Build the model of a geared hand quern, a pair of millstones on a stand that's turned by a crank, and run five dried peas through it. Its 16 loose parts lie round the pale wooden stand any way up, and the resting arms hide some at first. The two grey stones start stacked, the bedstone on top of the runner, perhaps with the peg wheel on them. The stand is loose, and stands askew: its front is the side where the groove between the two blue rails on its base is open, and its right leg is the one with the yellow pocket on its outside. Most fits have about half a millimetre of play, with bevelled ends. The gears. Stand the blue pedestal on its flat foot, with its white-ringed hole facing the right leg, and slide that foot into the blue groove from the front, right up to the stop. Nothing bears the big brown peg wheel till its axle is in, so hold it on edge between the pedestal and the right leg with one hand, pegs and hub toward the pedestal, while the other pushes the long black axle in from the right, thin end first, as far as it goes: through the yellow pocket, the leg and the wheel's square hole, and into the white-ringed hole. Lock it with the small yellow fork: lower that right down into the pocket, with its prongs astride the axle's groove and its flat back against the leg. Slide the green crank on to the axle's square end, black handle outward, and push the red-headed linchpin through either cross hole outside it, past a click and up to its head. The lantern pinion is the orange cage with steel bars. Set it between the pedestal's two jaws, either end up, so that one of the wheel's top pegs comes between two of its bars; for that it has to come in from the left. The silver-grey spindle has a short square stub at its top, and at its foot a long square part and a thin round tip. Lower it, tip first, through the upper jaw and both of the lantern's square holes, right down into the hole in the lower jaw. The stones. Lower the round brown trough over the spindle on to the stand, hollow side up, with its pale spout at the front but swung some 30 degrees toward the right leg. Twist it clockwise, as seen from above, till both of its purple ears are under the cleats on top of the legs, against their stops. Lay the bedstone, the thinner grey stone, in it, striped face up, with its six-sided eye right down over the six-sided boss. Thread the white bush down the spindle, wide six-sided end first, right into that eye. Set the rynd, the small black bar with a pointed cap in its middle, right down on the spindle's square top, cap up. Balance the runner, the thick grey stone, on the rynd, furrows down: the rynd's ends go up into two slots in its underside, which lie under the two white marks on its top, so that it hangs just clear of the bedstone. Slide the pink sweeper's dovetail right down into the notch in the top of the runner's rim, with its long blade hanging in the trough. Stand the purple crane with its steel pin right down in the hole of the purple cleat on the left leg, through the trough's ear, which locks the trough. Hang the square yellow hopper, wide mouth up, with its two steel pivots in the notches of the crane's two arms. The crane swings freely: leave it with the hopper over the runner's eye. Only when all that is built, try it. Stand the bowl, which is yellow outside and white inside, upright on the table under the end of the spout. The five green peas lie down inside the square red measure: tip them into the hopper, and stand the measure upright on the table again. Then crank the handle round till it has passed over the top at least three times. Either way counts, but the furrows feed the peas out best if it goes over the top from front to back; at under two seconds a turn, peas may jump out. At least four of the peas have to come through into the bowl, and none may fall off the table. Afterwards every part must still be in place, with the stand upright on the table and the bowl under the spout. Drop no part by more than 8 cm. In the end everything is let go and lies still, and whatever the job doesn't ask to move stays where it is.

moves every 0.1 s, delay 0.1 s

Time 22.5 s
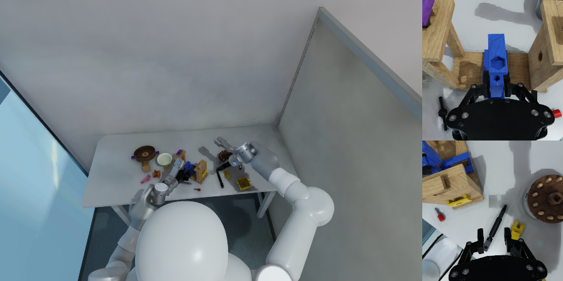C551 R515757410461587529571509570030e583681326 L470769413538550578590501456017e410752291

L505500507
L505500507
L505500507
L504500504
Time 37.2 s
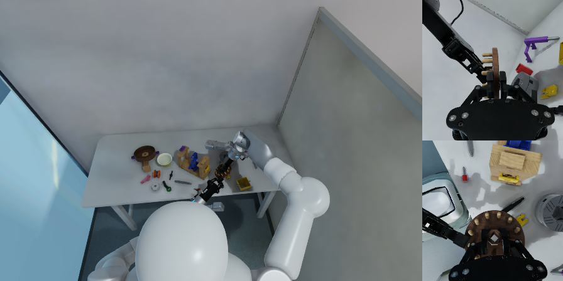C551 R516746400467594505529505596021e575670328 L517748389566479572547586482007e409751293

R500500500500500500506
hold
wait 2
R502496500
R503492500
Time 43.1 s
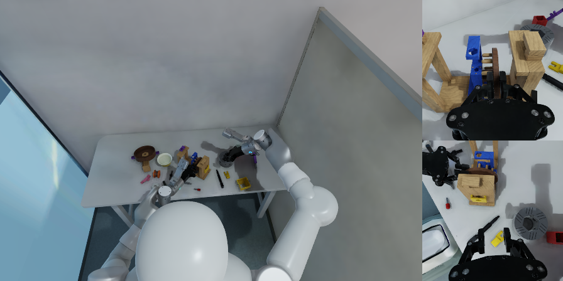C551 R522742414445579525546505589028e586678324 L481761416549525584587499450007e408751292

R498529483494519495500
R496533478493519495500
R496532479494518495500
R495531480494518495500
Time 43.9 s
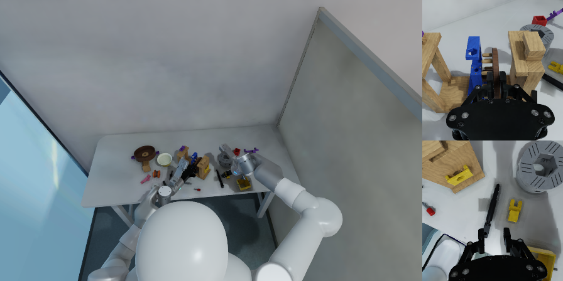C551 R522766400475591534587506549028e590689321 L481761416549525584587499450007e408751292

R495533481494519494500
R496525485496514495500
R497518489497509497500
R499508495498505499500
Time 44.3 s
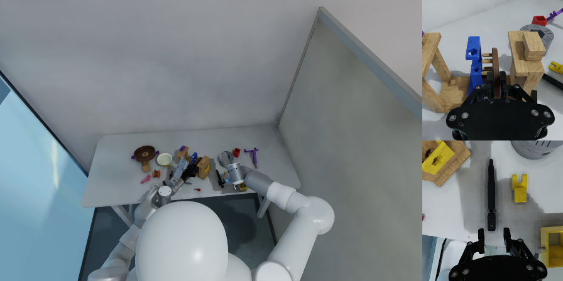C551 R521775394488594533596503528028e587693323 L481761416549525584587499450007e408751292

R499504498e499507500
R500501500e500506499
hold
hold
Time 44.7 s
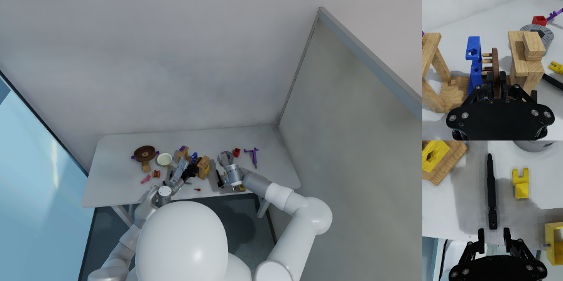C551 R520776394488594531596503527028e586694324 L481761416549525584587499450007e408751292

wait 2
R500503502500500499500
R499506503501500498500
R497512504500499497500
R497517504
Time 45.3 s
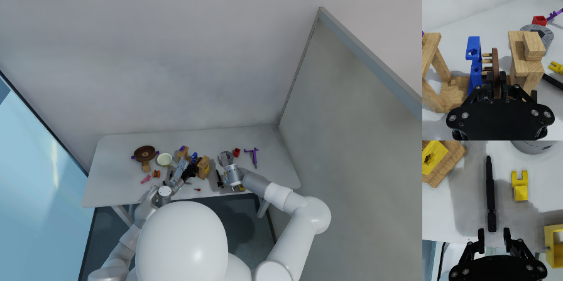C551 R520779395490594532596500528028e585696325 L481761416549525584587499450007e408751292

R497516504500500498500e492513504
R499514503e494513502
R497509501
R499505501
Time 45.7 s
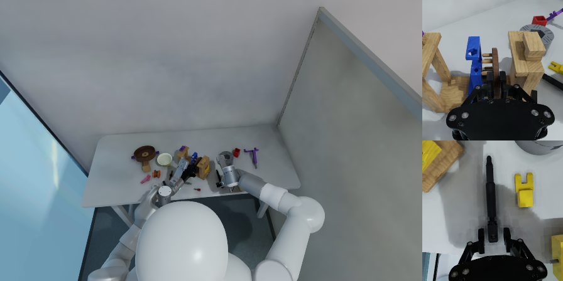C551 R520784396492594532596498527028e583699326 L481761416549525584587499450007e408751292

R498502501500500500472
R499500500500500500472
R499500500500500500484
R499500500500500500487
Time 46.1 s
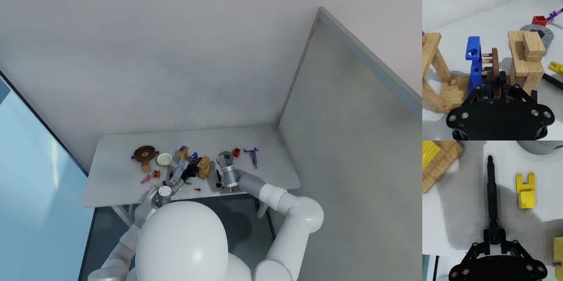C551 R519784396492594532596498527014e582699326 L481761416549525584587499450007e408751292

R499500500500500500487
R499500500500500500487
R499497500
R499494500
R500484501
R500475502
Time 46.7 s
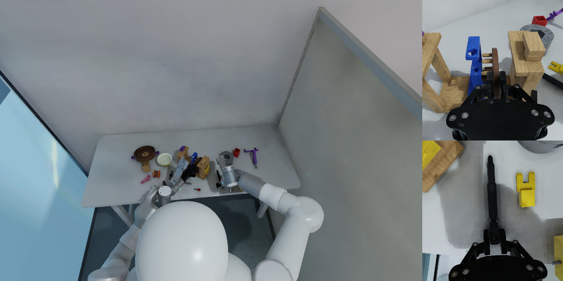C551 R519781396493595531596499527014e583698326 L481761416549525584587499450007e408751292

R500475503
R499480502e503500498
R500488501e502504498
R499497500
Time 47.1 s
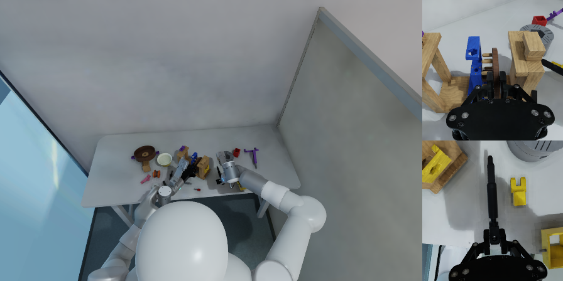C551 R519774397492594532596498527014e583697326 L481761416549525584587499450007e408751292

hold
hold
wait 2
R501498500500496500490
R502497500500492500490
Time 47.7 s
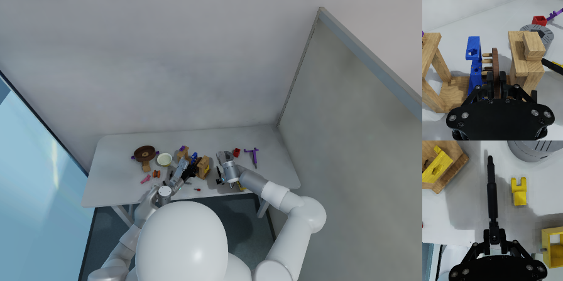C551 R519775396492594532595498530014e584697325 L481761416549525584587499450007e408751292

R504496502500485501490
R505493503500479501490
R507493503500480500490
R505494503500482501490
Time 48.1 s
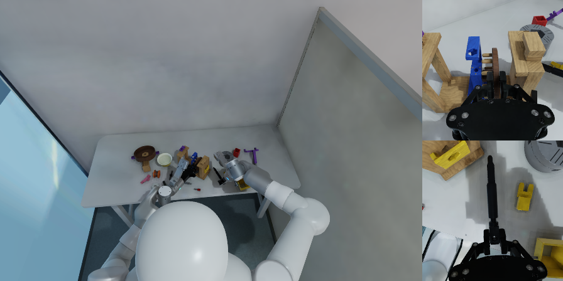C551 R521773397483594528583499555014e586695324 L481761416549525584587499450007e408751292

R505494504500482501490e501479501
R507495504500482500490e499472503
R508493507501481499490
R505494506501480500490
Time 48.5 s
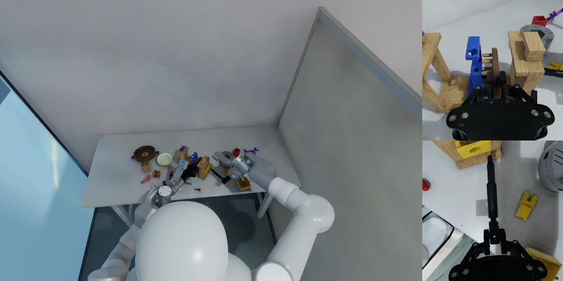C551 R522771398473594520561500579014e586688325 L481761416549525584587499450007e408751292

R504495505501485500490
R504496504500490499490
R502498502500495499490
R501499502
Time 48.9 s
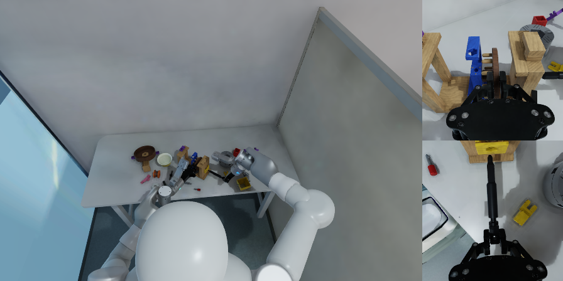C551 R523770399471594517551500586014e584684326 L481761416549525584587499450007e408751292

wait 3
R499500502
R498499503502500499490
R494499506
R489500506 L500499500
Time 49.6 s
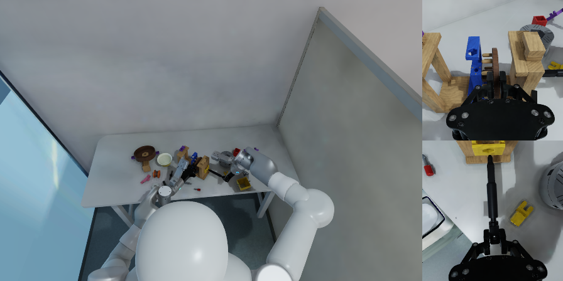C551 R521769401472594519551498586014e582684327 L481761416549525584587499450007e408751292

R486500508
R486501508
R486500509
R486500509
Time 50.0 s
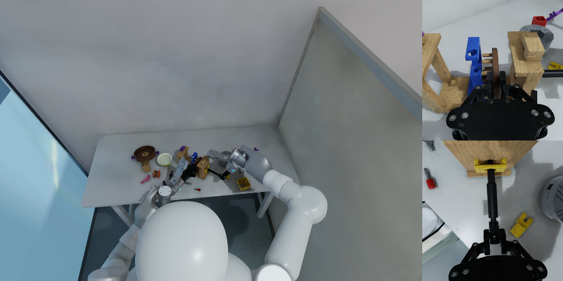C551 R516769404472594519551497586014e577684330 L481761416549525584587499450007e408751292

R486500508
R485500508
R485500509
R485500509
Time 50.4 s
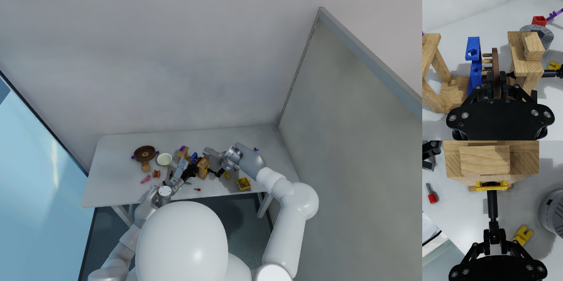C551 R510769407472594519551497586014e572685332 L481761416549525584587499450007e408751292

R486501509
R487501508
R492500505
R493500504
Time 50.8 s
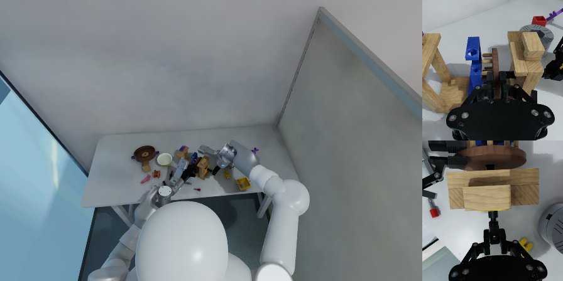C551 R505769410472594519551498586014e566686335 L481761416548526584587499450007e408751292

R493500504
R493500504
R495501503
R495501503e492496502
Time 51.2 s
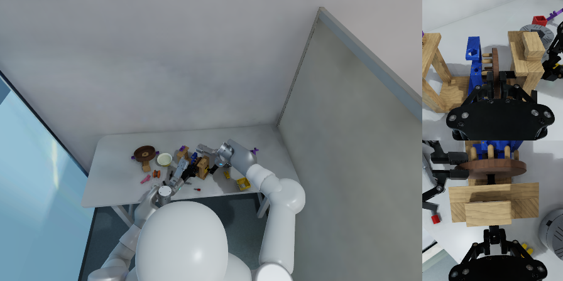C551 R503769412472594519551498586014e563686336 L481761416548526584587499450007e408751292

R494501503e491496503
R496500503
R497500502
R498500502
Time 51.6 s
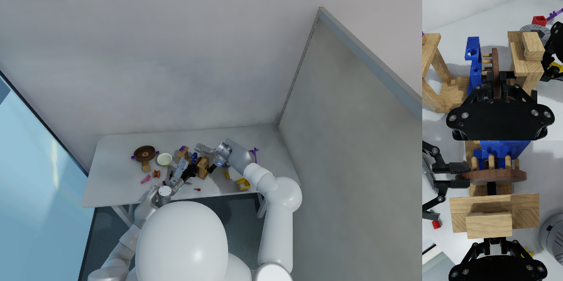C551 R501770413472594519551498586014e560685336 L481761416548526584587499450007e408751292

hold
hold
hold
hold
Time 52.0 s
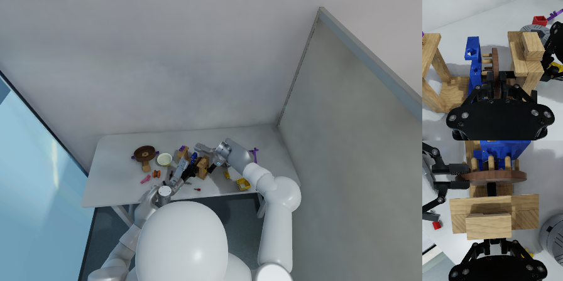C551 R501770413472594519551498586014e560685336 L481761416549525584587499450008e408751292

R499500500501500499514 L501500499500501500514
R499500500501500499508 L501500499500501500508
R499500499500500500506 L500501500500500500505
hold
hold
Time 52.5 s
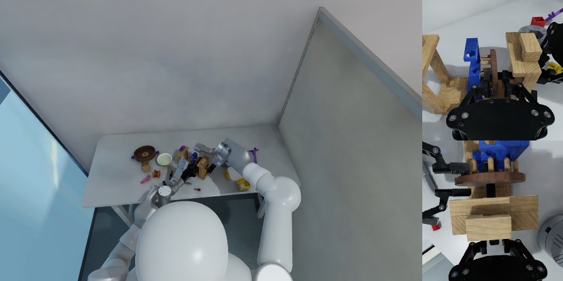C551 R500770413473594519551497586022e560685336 L481760416549525583586499449015e407751291

hold
R501497499 L498500497
R502494499 L496499495
R506488498501497499500 L486497489
R508484496501494499500 L477495485500501500500
R511488498504486496500 L461494485500504501500
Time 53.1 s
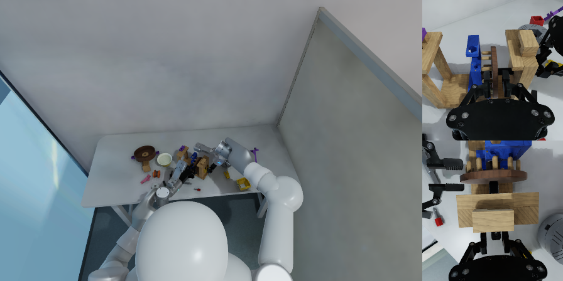C551 R502766411472594518547497588022e561682336 L477759412550525583586499449015e402750288

R513495498506478493500 L449493486499506501500
R514502497506474491500 L438492491499506501500
R516505498506472490500 L436492492499507501500
R515506498506471490512 L436493494499506502500
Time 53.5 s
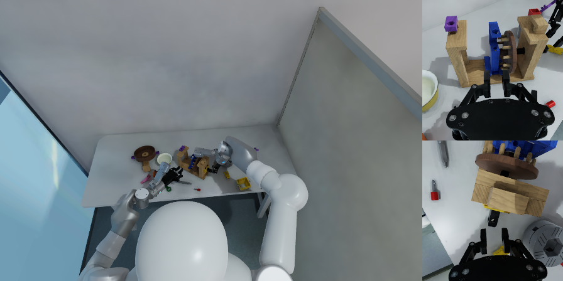C551 R508766411477596518505483598024e562677335 L453755405560526575578498438015e386743281

R513506498506471490512 L439494495499505502500
R514506497507471490509 L455496496500504502500
R514506497507470491500e506499498 L468498498500502502500
R514505498506471491500e508502498 L485499499
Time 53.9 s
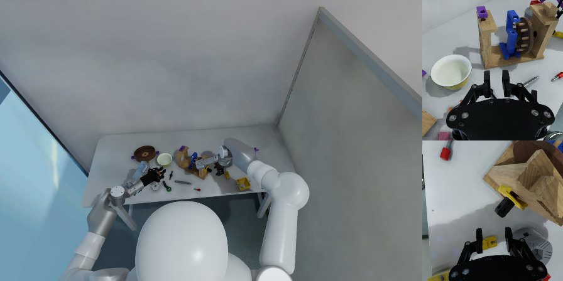C551 R512767411482596519464475590034e563675334 L438754403564528571575499433015e378737278

R513506497505471491500 L493499501
R511507496506471491500
R514507497506471491500
R514505497506471491500e511502497
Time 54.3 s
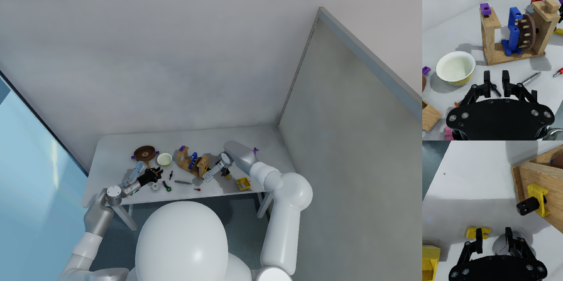C551 R517770410486597521426475563034e565675333 L437754403564528571575499434015e377736278

R514506498506471491500e513505496
R511507496506471492500
R511507496506471492500
R514506496506471491500
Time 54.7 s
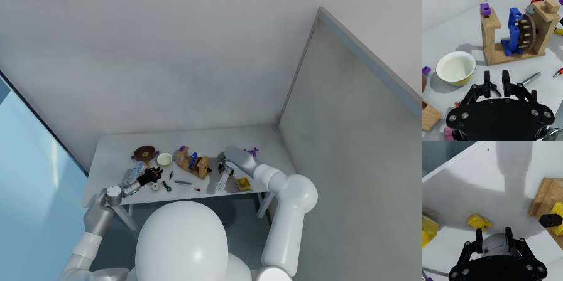C551 R522772409488596526404482522034e570675332 L436754403564528572575499434015e377736278

R514506497506471491500e515506495
R513506496505473491500e517510494
R509507495504475493500
R505505496503481495500
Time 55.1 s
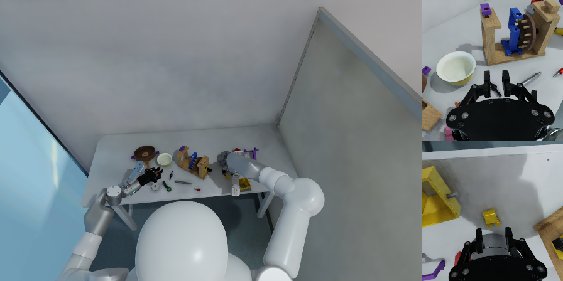C551 R527774409489595531402496479034e574676330 L436754403564528572575499434015e377736278

R506504497502488497500
R504501498501494498500e506505497
R503501498e505505498
R499501499
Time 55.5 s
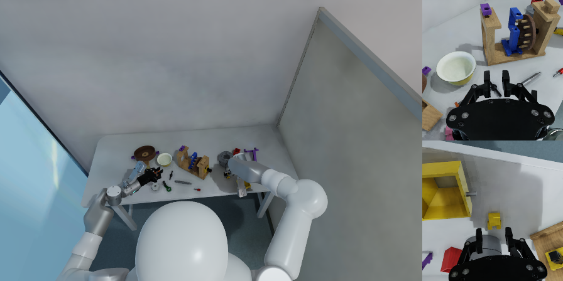C551 R529775408489594531405499469034e576677330 L436754403564528572575499434015e377736278

hold
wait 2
R500504501
R500507502
R498513504501500499500
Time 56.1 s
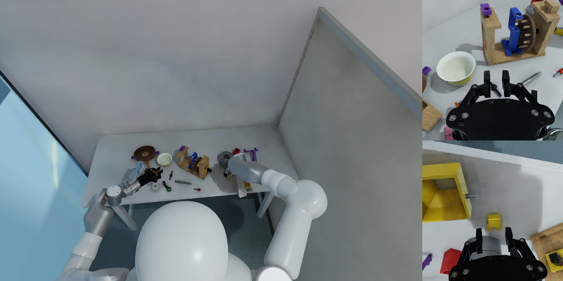C551 R529776408489595531405499469034e576678330 L436754403564528572575499434015e377736278

R498516506
R498516505
R500514505
R500509503e499511501
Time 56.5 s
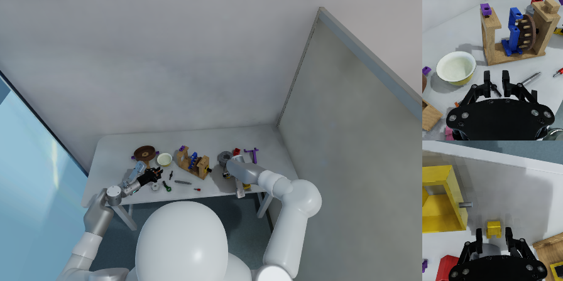C551 R528782411490594532405501468034e573682331 L436754403564528572575499434015e377736278

R500506502e501509500
R500502501501501500466
R501501500501500500466
R499500500500500500478
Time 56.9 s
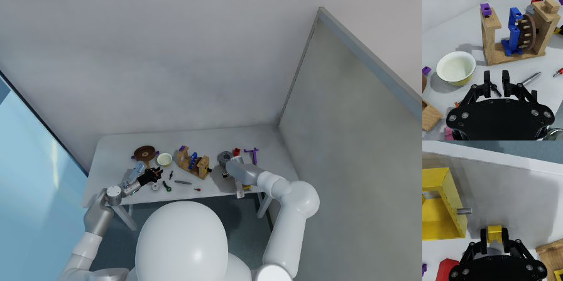C551 R528784411490594533405501469019e573684332 L436754403564528572575499434015e377736278

R499500500500500500482
R500500500500500500482
R500500500500500500482
R500497500
R500494500
R500484500
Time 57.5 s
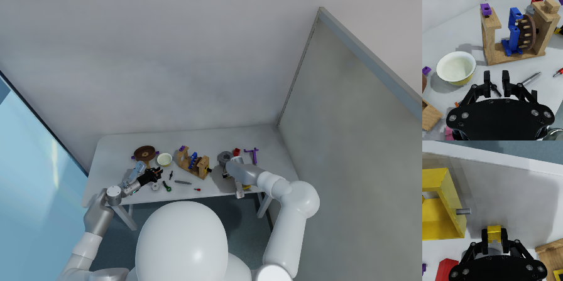C551 R528782411490594532405501469019e574682331 L436754403564528572575499434015e377736278

R500475500
R500475502
R500481501
R500490500
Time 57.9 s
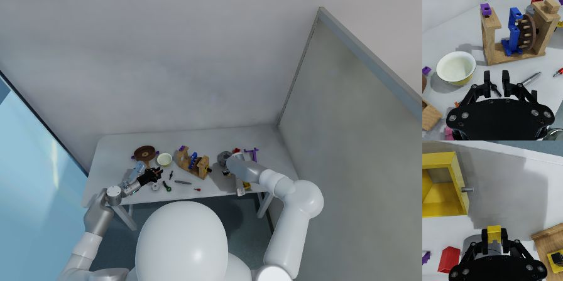C551 R528774411490594533405501469019e575679330 L436754403564528572575499434015e377736278

R500496501
hold
hold
R498497501498504501490
R496495501496508503490
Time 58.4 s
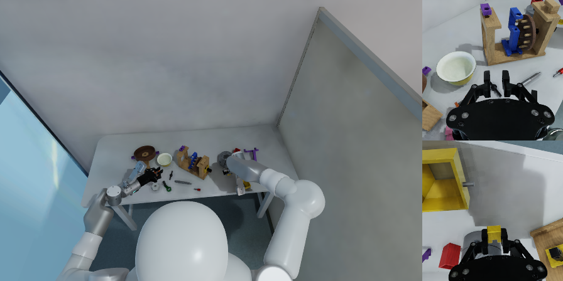C551 R527773411490595531404499473019e574679331 L436754403564528572575499434015e377736278

R491491503493514507490
R488490503490519511490
R486488505489520514490
R487489505487521516490
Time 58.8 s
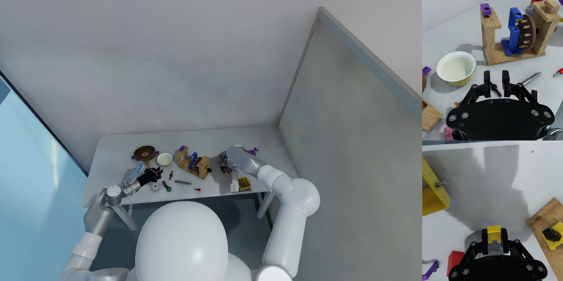C551 R522769411482596520402482497019e571680332 L436754403564528572575499434015e377736278

R487489505487522518490
R487490505488521518490
R488491505487521518490
R487492504487521518490
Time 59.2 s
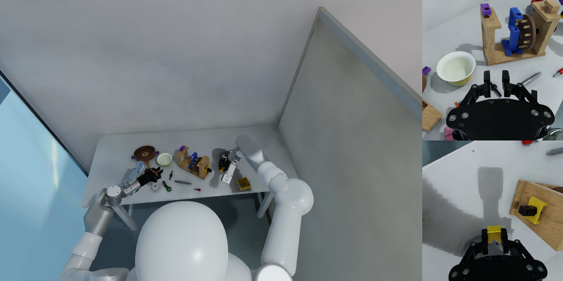C551 R516764412461592509415460533019e568684334 L436754403564528572575499434015e377736278

R488493504487521518490
R489493504487521518490
R490493504487521518490
R490493503486521519490
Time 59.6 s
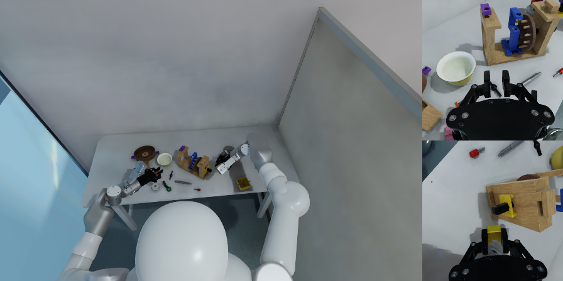C551 R510761413440580507442451565019e569690334 L436754403564528572575499434015e377736278

R490494503486521518490
R490495502486521518490
R489494500487521519490
R489495500487521518490
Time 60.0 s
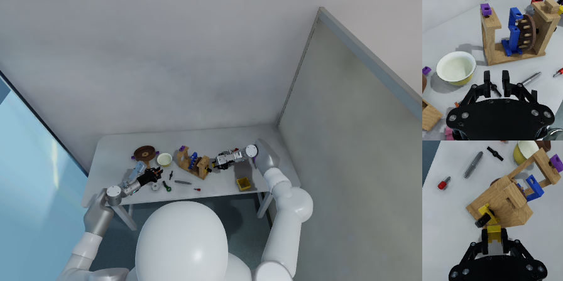C551 R505757415422561516485458590019e576696330 L436754403564528572575499434015e377736278

R489496499486521518490
R489496498486521518490
R490497497487521518490
R489496497487521518490e520520481
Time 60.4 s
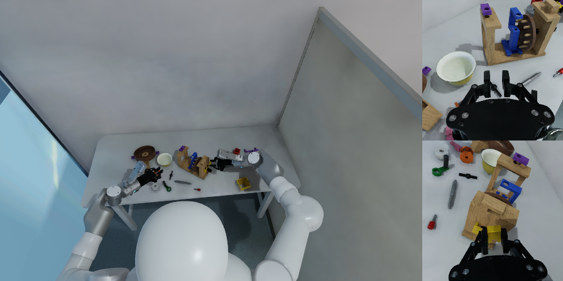C551 R501755416416544532525478594019e584701324 L436754403564528572575499434015e377736278

R490498496488519517490e517521481
R491498496489519517490
R493500496491514512490
R495501496494508507490
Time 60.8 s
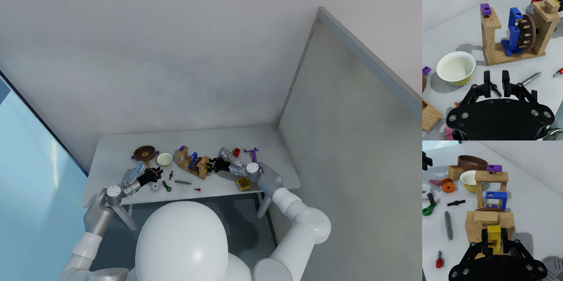C551 R498754415418533547549499587019e590706319 L436754403564528572575499434015e377736278

R498499498498504503490
R499500499
R500500500
hold
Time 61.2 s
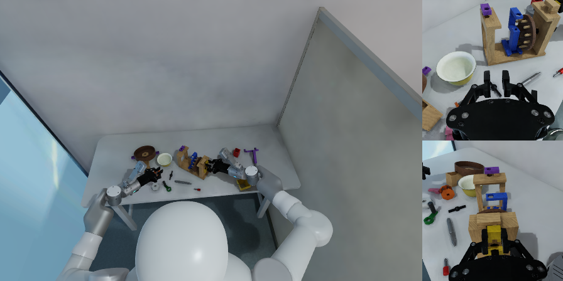C551 R498754414419532548551501586019e591707318 L436754403564528572575499434015e377736278

hold
R500502500
R500503500499500499490
R499505500
R498507500
R499510501
R500513500
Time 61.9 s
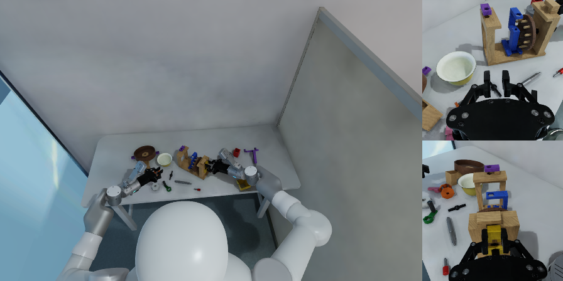C551 R497756415419533548551501586019e590708318 L436754403564528572575499434015e377736278

R500509500
R499508499
R499508499
R500510499
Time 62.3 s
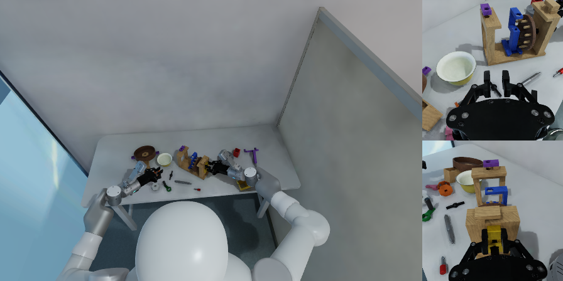C551 R497759415419533548551501586019e589709318 L436754403564528572575499434015e377736278

R500507500
R500506500
R500507499
R500508499
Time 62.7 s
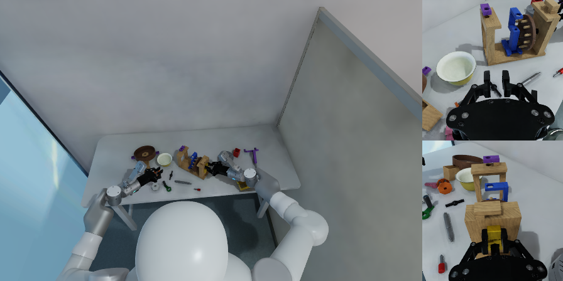C551 R497762415419533548551501586019e588710319 L436754403564528572575499434015e377736278

R500505500
R500503500
hold
hold
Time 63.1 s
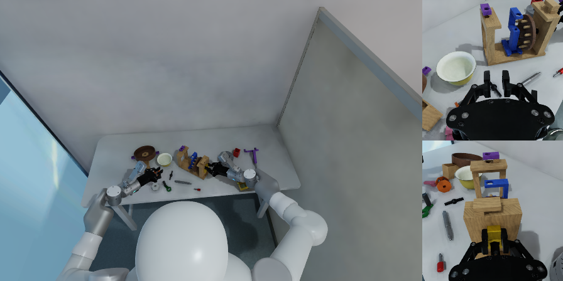C551 R497762415419533548551501586019e588711319 L436754403564528572575499434015e377736278

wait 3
R500501499499500499514
R500501499499500499508
R500501499499500500506
hold
hold
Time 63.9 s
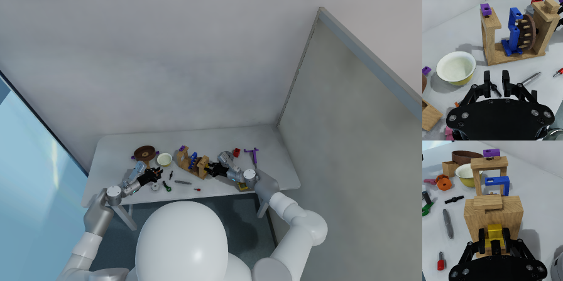C551 R497763414419534548551502586027e589710318 L436754403564528572575499434015e377736278

hold
R503498499 L495496500
R506497497 L490491500
R508489488500499499500 L487488500
R507482481499497498500 L488488500
R491473474498493497500 L494492500
